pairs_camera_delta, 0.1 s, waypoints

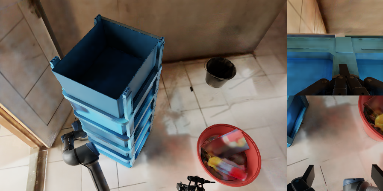R 262 522 1177, 4 9 99, 99 15 -6, 88. L -342 126 1834, 80 -46 38, 5 -59 -81, 0. Camera 1845, 3 -54 -84

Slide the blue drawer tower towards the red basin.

L: position x=+22 y=+2 z=-8 rotation rx=+0.1 ry=+0.2 rz=+0.4
